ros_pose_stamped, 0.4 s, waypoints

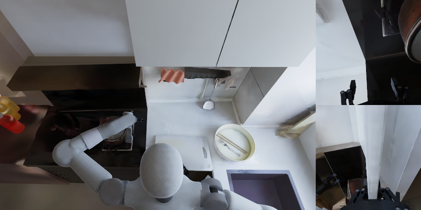R 220 -132 59, 92 33 -21, -23 0 -97, 15. L 497 193 218, 50 -5 -87, 11 99 1, 71. Camera -120 1 1307, 56 3 -82, 3 -100 -2
right_pose: {position: {x: 0.2197, y: -0.1321, z: 0.0594}, orientation: {x: -0.619, y: 0.471, z: -0.339, w: 0.529}}
right_gripper: {position: 0.0151}
left_pose: {position: {x: 0.4970, y: 0.1934, z: 0.2175}, orientation: {x: 0.054, y: 0.965, z: -0.012, w: 0.258}}
left_gripper: {position: 0.0706}

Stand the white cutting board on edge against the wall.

right_pose: {position: {x: 0.3102, y: -0.1115, z: 0.0683}, orientation: {x: -0.620, y: 0.479, z: -0.336, w: 0.522}}
right_gripper: {position: 0.0000}
left_pose: {position: {x: 0.4969, y: 0.1935, z: 0.2175}, orientation: {x: 0.054, y: 0.965, z: -0.012, w: 0.257}}
